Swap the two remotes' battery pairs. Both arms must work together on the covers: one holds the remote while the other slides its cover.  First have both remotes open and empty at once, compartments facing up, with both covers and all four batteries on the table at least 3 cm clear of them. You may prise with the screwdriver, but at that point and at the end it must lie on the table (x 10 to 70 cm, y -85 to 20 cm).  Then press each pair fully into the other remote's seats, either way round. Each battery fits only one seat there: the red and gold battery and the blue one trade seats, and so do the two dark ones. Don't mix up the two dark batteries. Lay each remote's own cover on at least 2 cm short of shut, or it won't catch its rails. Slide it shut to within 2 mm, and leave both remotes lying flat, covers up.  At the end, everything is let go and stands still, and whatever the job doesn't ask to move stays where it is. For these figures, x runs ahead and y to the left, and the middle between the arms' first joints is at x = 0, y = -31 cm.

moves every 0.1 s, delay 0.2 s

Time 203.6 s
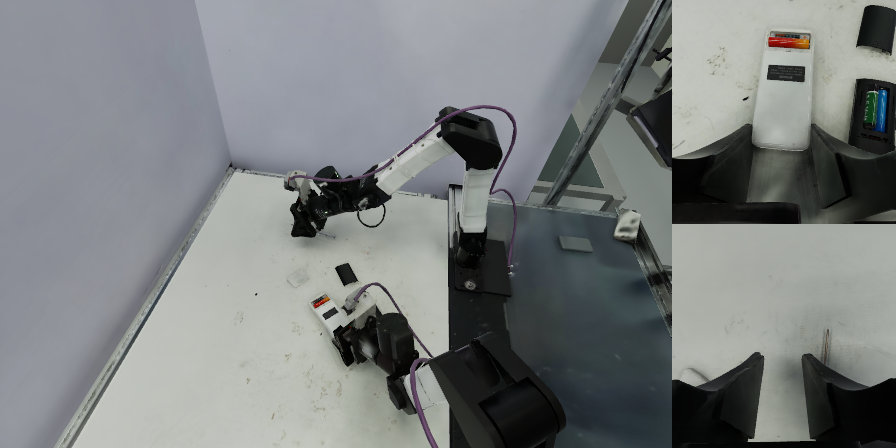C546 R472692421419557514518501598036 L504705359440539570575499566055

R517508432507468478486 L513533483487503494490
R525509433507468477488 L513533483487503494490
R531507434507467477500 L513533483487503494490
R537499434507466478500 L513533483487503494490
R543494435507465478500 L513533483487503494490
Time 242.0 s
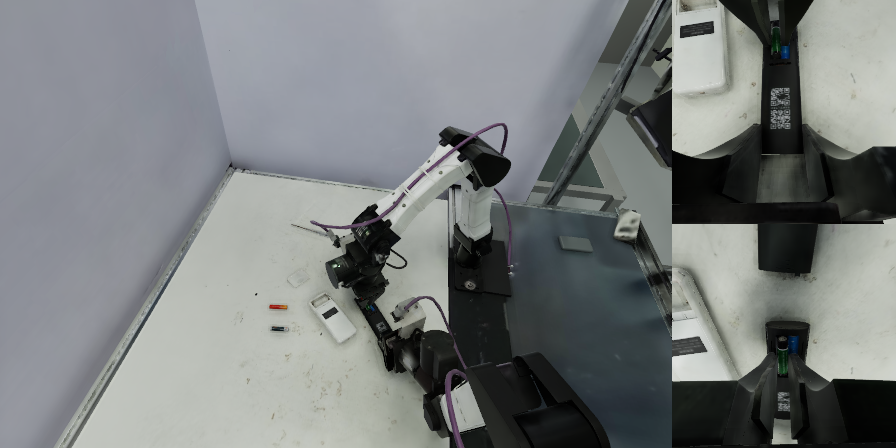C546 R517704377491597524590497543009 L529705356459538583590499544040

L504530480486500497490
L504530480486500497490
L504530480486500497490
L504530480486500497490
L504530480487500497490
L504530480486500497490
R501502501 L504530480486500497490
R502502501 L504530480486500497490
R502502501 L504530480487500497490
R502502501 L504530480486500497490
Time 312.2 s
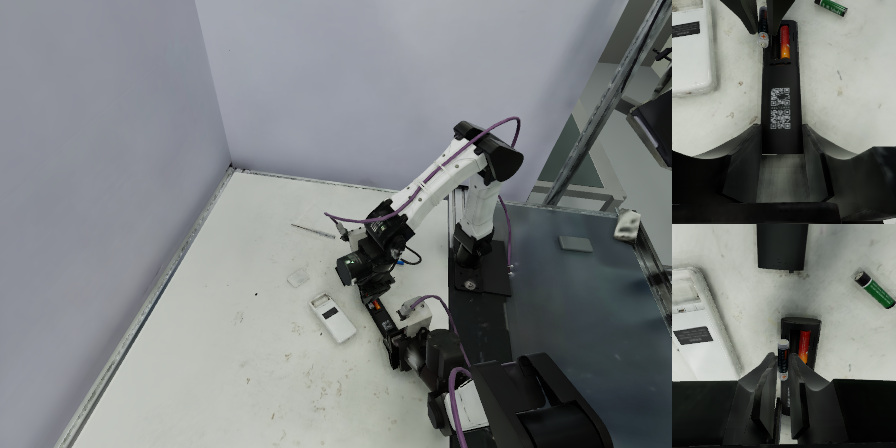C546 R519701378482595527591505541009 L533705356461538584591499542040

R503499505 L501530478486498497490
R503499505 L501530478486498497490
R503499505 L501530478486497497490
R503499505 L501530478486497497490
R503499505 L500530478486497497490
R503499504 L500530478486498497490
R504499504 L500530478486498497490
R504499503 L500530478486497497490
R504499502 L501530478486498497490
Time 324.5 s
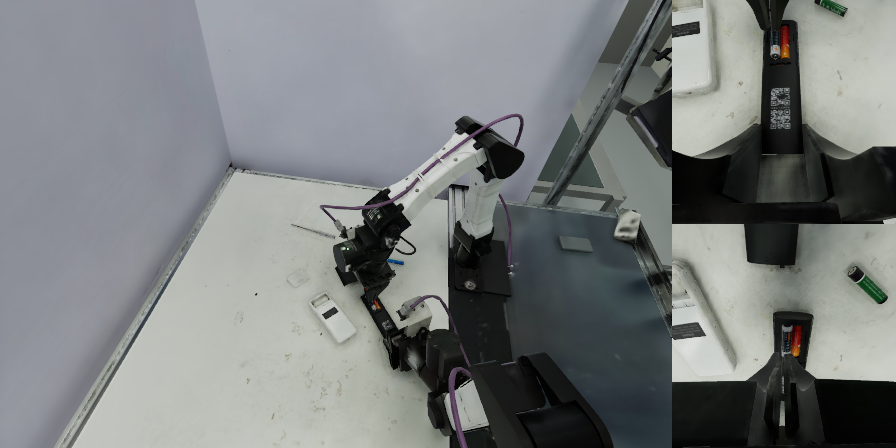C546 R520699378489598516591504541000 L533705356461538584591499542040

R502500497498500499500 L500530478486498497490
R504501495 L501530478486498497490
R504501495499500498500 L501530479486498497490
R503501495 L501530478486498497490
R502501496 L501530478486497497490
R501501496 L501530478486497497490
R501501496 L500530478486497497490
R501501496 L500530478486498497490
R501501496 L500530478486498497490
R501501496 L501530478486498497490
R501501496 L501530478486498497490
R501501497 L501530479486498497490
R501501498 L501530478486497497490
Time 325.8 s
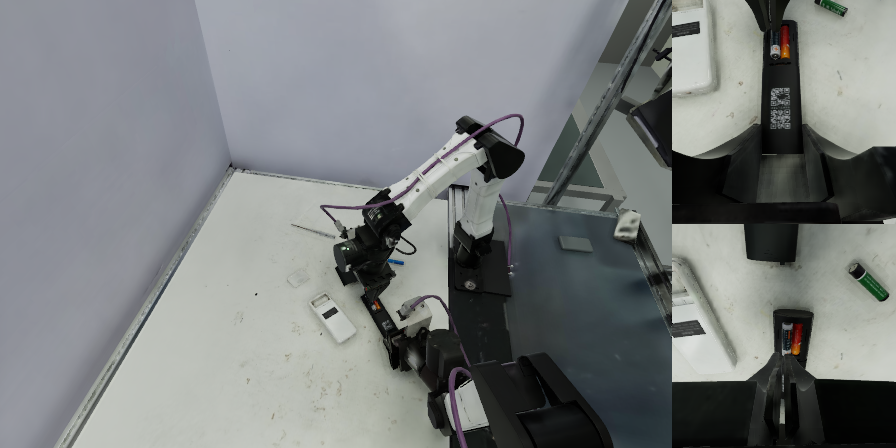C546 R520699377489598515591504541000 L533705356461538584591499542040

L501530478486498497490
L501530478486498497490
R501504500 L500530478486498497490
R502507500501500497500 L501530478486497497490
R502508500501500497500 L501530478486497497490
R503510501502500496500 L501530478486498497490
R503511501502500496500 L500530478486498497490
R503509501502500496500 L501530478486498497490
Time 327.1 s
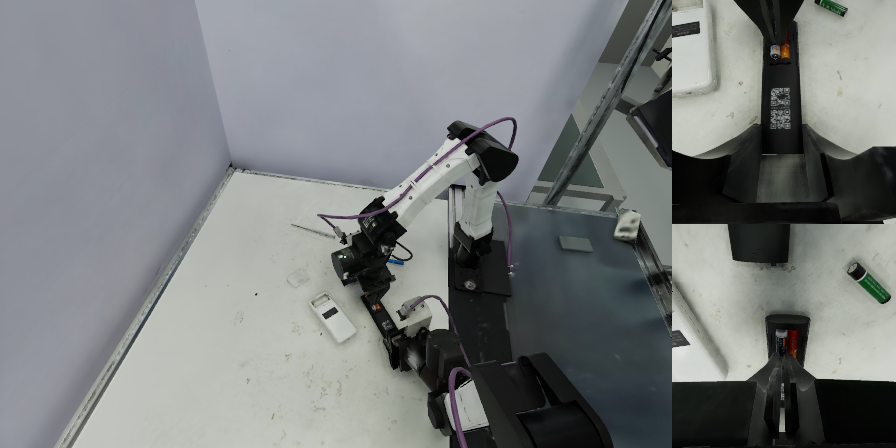C546 R522704377495598517591498541000 L533705356461538584591499542040

R500500500500500500500 L501530478486498497490
L501530478486498497490
L501530478486498497490
R500499501 L501530478486498497490
R500498501 L501530478486497497490
R500497501 L500530478486497497490
R500496501 L501530478486498497490
R500495502 L501530478486498497490
R500495502 L501530478486498497490
R504503505502500498500 L501530478486497497490
R508510508504500496500 L501530478486498497490
R511515510505500494500 L500530478486497497490
R511515510505500494500 L500530478486498497490
R513519512506500493500 L500530478486498497490
R515522513507500492500 L501530478486498497490
R516524514507500492500 L501530479486498497490
R518525516508500491500 L501530479486498497490
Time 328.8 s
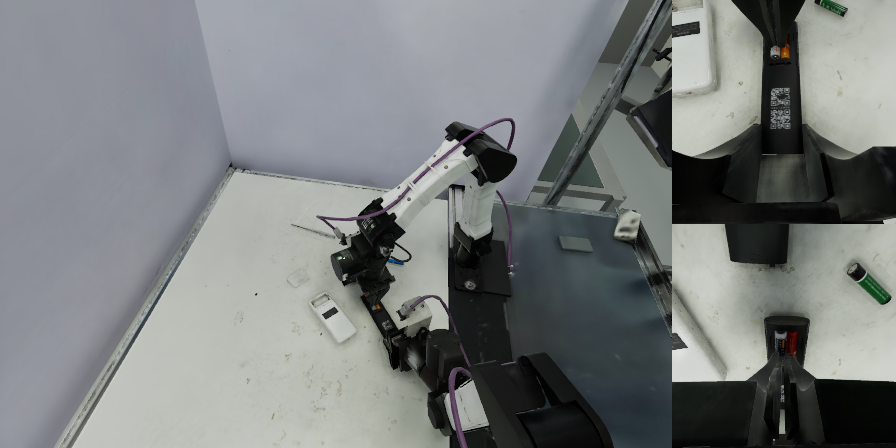C546 R522704377496598518591497541000 L533705356461538584591499542040

R519526517508500491500 L501530478486497497490
R520527518509500490500 L501530478486497497490
R521529519509500490500 L500530478486497497490
R522530519509500490500 L500530478486498497490
R522529519509500490500 L501530478486498497490
R522529519509500490500 L501530478486498497490
R522529519509500490500 L501530478486498497490
R522529519509500490500 L500530478486497497490
R522529519509500490500 L501530478486497497490
R522529519509500490500 L501530478486498497490
R522529519509500490500 L500530478486498497490
R522529519509500490500 L501530478486498497490
R522529519509500490500 L501530478486498497490
R522529519509500490500 L501530478486498497490
R512509511505500495500 L501530478486497497490
R501489503501500500500 L501530478486497497490
R499476504500500501514 L501530478486497497490
R497464505500500501506 L500530478486498497490
R488466517499501503517 L500530478486498497490
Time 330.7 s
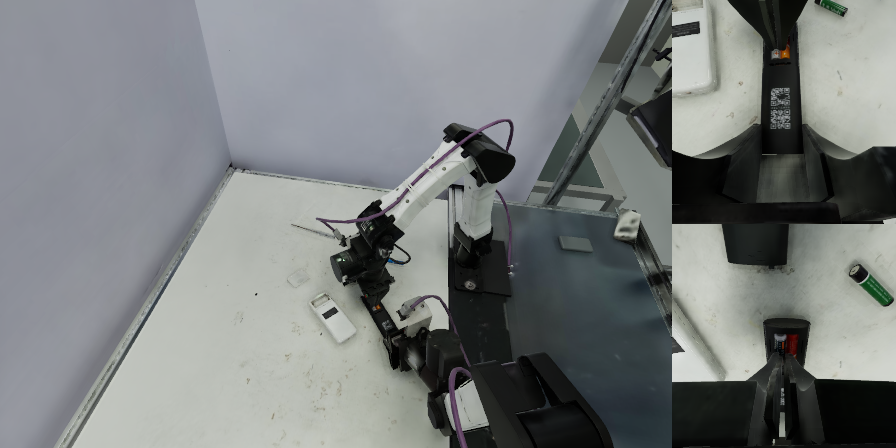C546 R522704377497598518591495541005 L533705356461538584591499542040

R481472528498501504509 L501530478486498497490
R481484536499502503511 L501530478486498497490
R480491540499501502519 L501530479486498497490
R477493538498499503518 L501530478486497497490
R475494535498498504513 L501530478486497497490
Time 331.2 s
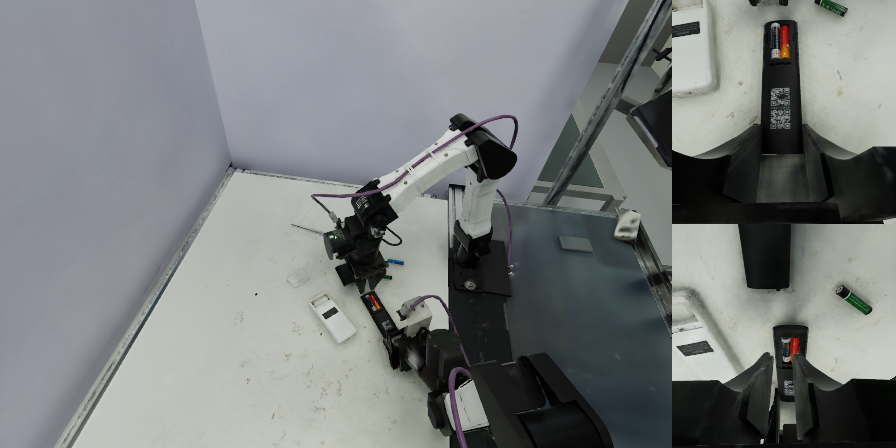C546 R516698387496598517593498536028 L533705356461538584591499542040

R471495534498498505518 L500530478486497497490
R472498529498498505517 L500530478486498497490
R474500525498497504513 L501530478486498497490
R477501522499498504500 L501530478486498497490
R480500518499498504500 L501530478486498497490
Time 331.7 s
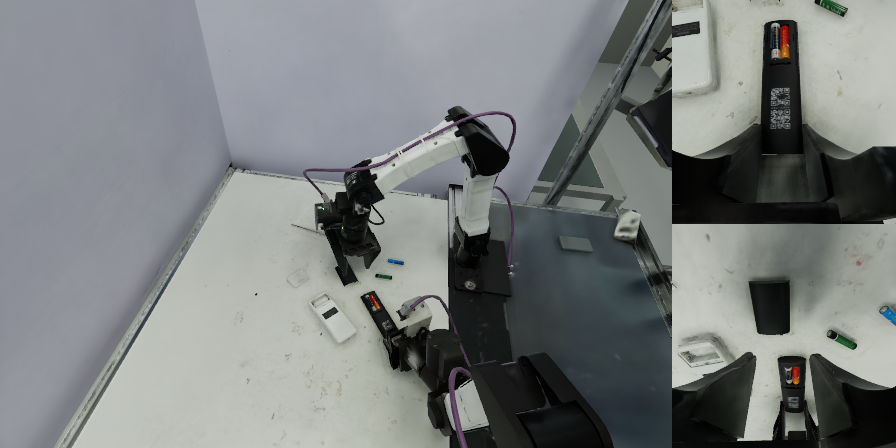C546 R510697399494599515594501534052 L533705356461538584591499542040

R482502514499498504506 L501530478486498497490
R484504511499498503506 L501530478486497497490
R485506510500498503505 L501530478486497497490
R486506509500498503500 L501530478486497497490
R486506509500499504500 L500530478486498497490
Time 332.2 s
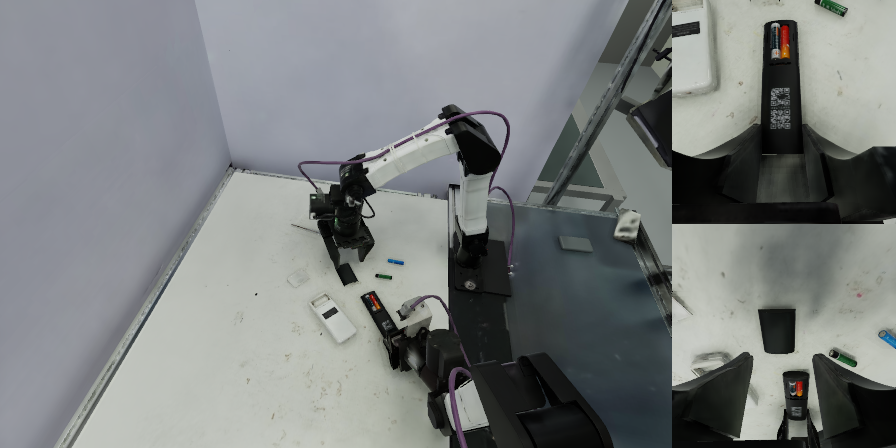C546 R507698403494599514594501534057 L533705356461538584591499542040

R486506509500499504500 L500530478486498497490
R488506509500499503500 L501530478486498497490
R490506507 L501530478486498497490
R493504506 L501530478486498497490
R493503505 L501530478486497497490
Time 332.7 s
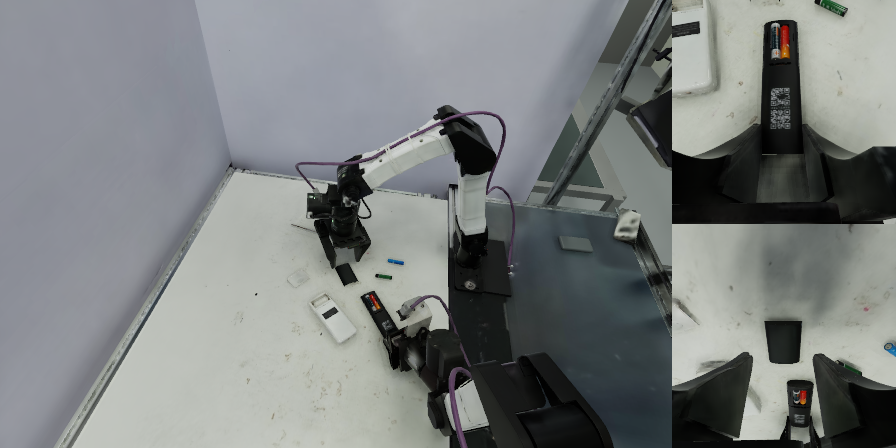C546 R505700405492599514594503534058 L533705356461538584591499542040

R494502505 L501530478486497497490
R494502505 L501530478486497497490
R494502505 L500530478486498497490
R494502505 L500530478486498497490
R494502505 L501530478486498497490
R495502504 L501530478486498497490
R496501502 L501530478486498497490
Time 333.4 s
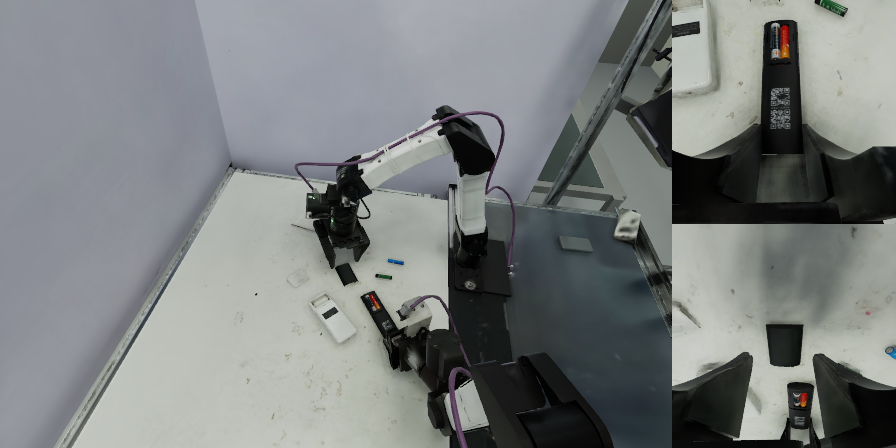C546 R505701405491599514594503535058 L533705356461538584591499542040

R497499500 L501530478486497497490
R498499500 L501530478486498497490
L500530478486497497490
L501530478486498497490
L501530478486498497490
L501530478486498497490
L500530478486498497490
L501530478486498497490
R507497487500499501481 L501530478486498497490
R515494475500498501481 L501530479486498497490
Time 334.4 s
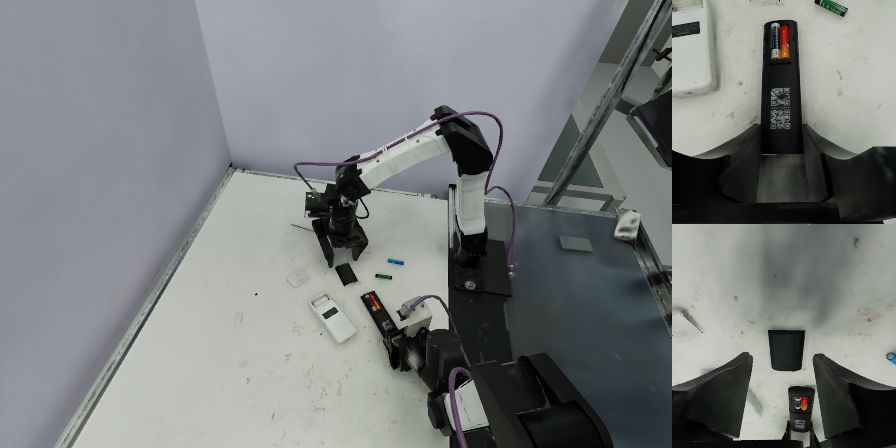C546 R504701406491599514593504535058 L533705356461538584591499542040

R516494473500498501486 L501530478486497497490
R524492467501498501479 L501530478486497497490
R527490467501499501480 L501530478486497497490
R526491473501500500485 L500530478486498497490
R526492475502500500485 L500530478486498497490
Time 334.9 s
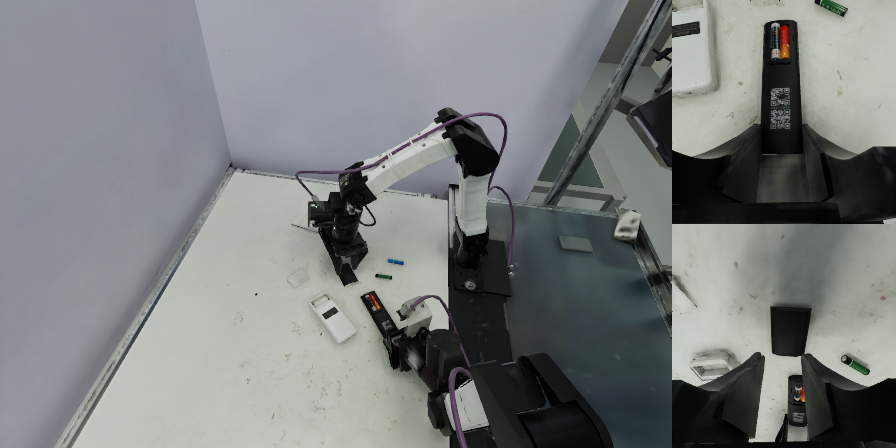C546 R508700395488599512591506540020 L533705356461538584591499542040

R524494480502501499486 L501530478486498497490
R527496482503501498491 L501530479486498497490
R526496485503501498500 L501530479486498497490
R522496492503502498500 L501530478486497497490
R520498496503503499496 L501530478486497497490
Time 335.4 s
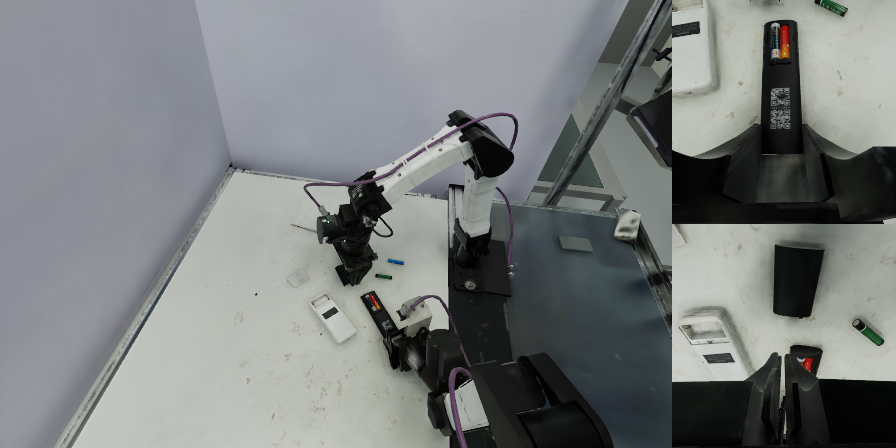C546 R512698386487599511590507543002 L533705356461538584591499542040

R518500497504503499500 L501530478486498497490
R518501496504502499500 L500530478486498497490
R516501496504502499500 L500530478486498497490
R516501497504502499500 L501530478486498497490
R516502498504502499500 L501530478486498497490
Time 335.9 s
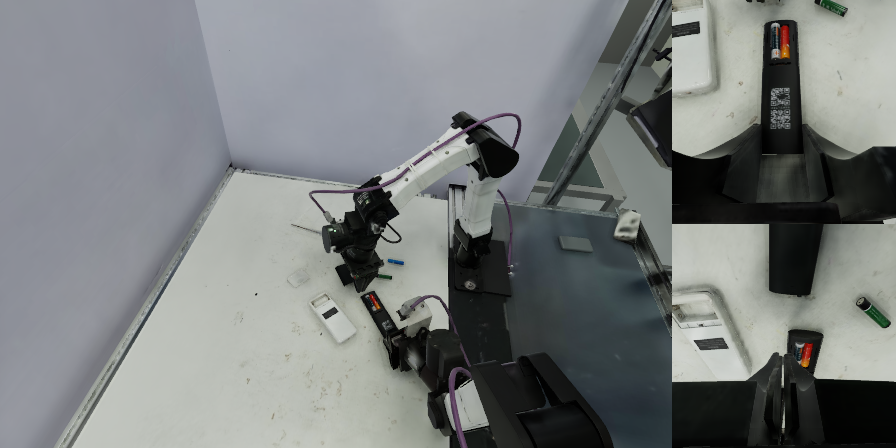C546 R514698382487599511590507542000 L533705356461538584591499542040

R515502500504502499500 L501530479486498497490
R514501503504501499500 L501530478486497497490
R512500506504502499500 L501530478486497497490
R511500506504501499500 L501530478486498497490
R511500506504501499500 L500530478486498497490
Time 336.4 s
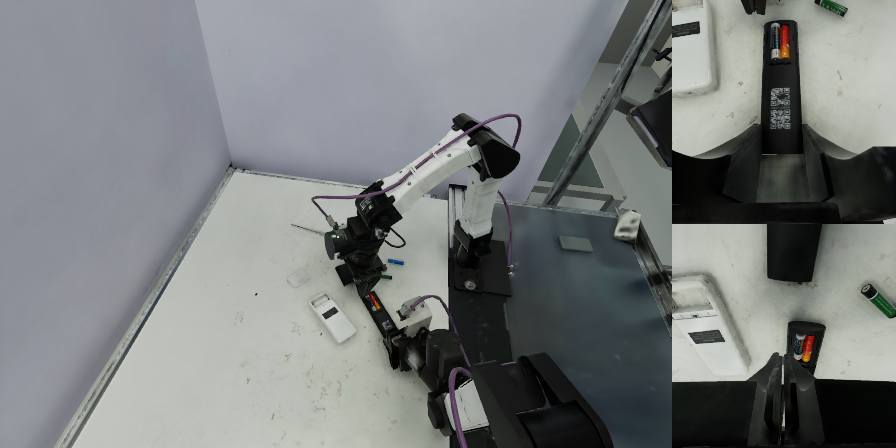C546 R515699380488599511591507542000 L533705356461538584591499542040

R511500506504501499500 L501530478486498497490
R511500506504501499500 L501530478486498497490
R511500506504501499500 L501530478486498497490
R510499506504501499500 L501530478486497497490
R508498504503501500500 L501530478486497497490
R504498503 L500530478486497497490
R503500502 L500530478486498497490
R502500502 L501530478486498497490
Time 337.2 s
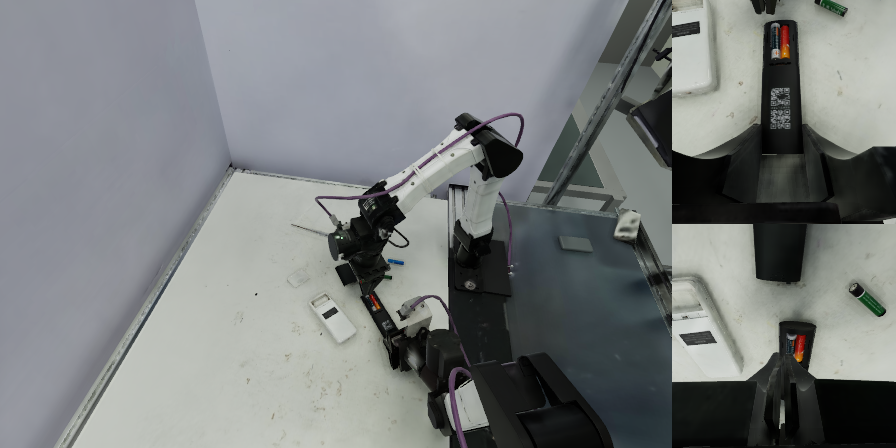C546 R518698381488598513591505541000 L533705356461538584591499542040

R502500501 L501530478486498497490
R502500501 L501530478486498497490
R502500501 L500530478486497497490
R502500501 L501530478486498497490
R502500501 L501530478486498497490
L500530478486498497490
L501530478486498497490
L501530478486497497490
R501503501501500499500 L501530478486498497490
R502506501501500498500 L501530478486498497490
R502507501501500497500 L501530478486498497490
R503510501501500496500 L501530478486498497490
R503512501501500495500 L501530478486497497490
R503513501502500495500 L501530478486497497490
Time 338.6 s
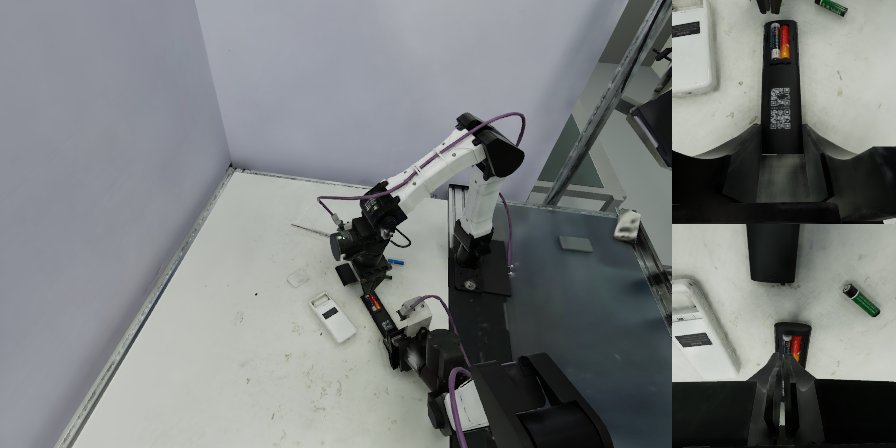C546 R518699382489598515591504541000 L533705356461538584591499542040

R504516501502500494500 L501530478486498497490
R505517501502500493500 L500530478486498497490
R504517501502500494500 L501530478486498497490
R505517502502500493500 L501530478486498497490
R505517502502500493500 L501530478486498497490
R504516501502500494500 L501530478486497497490
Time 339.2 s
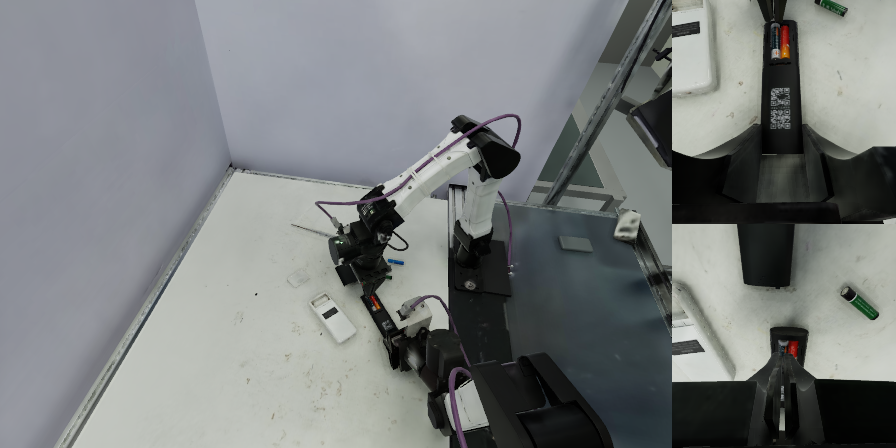C546 R519701382492598516591500541000 L533705356461538584591499542040

R504517501502500494500 L501530478486498497490
R504517501502500494500 L501530478486498497490
R504516502502500494500 L500530478486498497490
R504514501502500495500 L501530478486498497490
R503511501501500496500 L501530478486497497490
